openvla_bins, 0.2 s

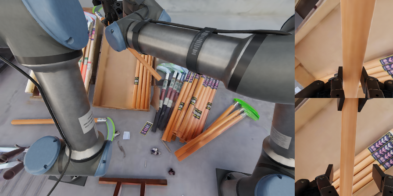R -87 -297 708, -16 19 97, 68 -69 24, 62. L -171 -362 747, 7 65 76, 66 -60 45, 27. Camera 738, 0 -54 -84

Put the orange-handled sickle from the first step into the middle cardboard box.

124 135 105 129 134 138 179 122 133 134 132 140 148 0
